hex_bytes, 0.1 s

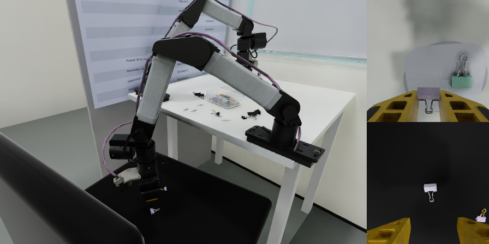R -110 512 539, 0 100 2, -31 -2 95, 43. L 288 264 1046, 8 100 2, 69 -4 -73, 18. Camera 330, 0 43 90, 100 0 0

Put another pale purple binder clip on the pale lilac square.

8028077FC8008008008A0800800800800800800FFF
